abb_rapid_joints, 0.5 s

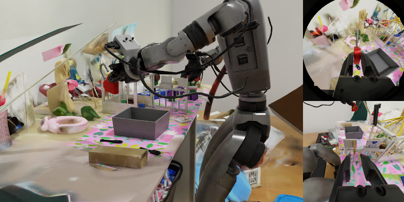R joints 1 -56 26 5 37 -29 55, 173 -116 110, 23 92 -31, 97 -25 -1, 23. L joints 10 93 -12 20 -82 -16 -45, 284 314 186, 77 -49 -42, -54 -84 0, 16. Camera -66 1226 368, 26 -94 -24, -96 -26 0
T_ROB_R: MoveAbsJ [0.8,-55.5,25.8,4.5,37.0,-29.1,55.4], vmax, fine, tool0;
T_ROB_R: g_MoveTo 22.6;
T_ROB_L: MoveAbsJ [9.7,93.4,-12.0,19.7,-82.2,-16.3,-44.6], vmax, fine, tool0;
T_ROB_L: g_MoveTo 16.0;

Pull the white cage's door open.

T_ROB_R: MoveAbsJ [0.8,-56.0,24.8,5.7,37.9,-29.7,55.7], vmax, fine, tool0;
T_ROB_R: g_MoveTo 23.5;
T_ROB_L: g_MoveTo 0.0;
